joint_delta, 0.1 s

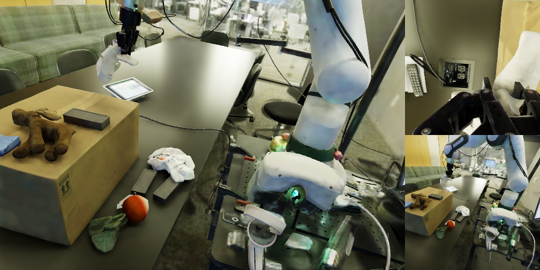R joints -11 29 -5 -90 6 127 -23, 699 -181 419, 14 1 -99, -8 100 0, 28. Camera 190 656 678, 16 -84 -52, -95 -27 15

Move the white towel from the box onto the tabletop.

R474518506471518559445472
